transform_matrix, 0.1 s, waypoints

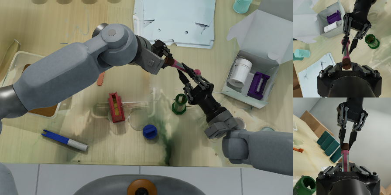R 562 -112 157, 82 57 -1, 43 -61 67, 20. L 567 -71 193, 26 -45 -86, -74 48 -47, 25. Camera 91 -19 1251, 32 1 -95, 3 -100 0
right matrix: -0.370 0.429 0.824 0.562 0.556 -0.608 0.566 -0.112 0.744 0.668 -0.013 0.157; gripper: 0.020
left matrix: -0.625 -0.738 0.255 0.567 -0.752 0.483 -0.448 -0.071 0.207 -0.472 -0.857 0.193; gripper: 0.025

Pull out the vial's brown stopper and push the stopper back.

right matrix: -0.357 0.435 0.827 0.560 0.555 -0.613 0.562 -0.111 0.751 0.660 -0.023 0.157; gripper: 0.000
left matrix: -0.623 -0.741 0.249 0.572 -0.754 0.486 -0.441 -0.051 0.206 -0.463 -0.862 0.208; gripper: 0.000
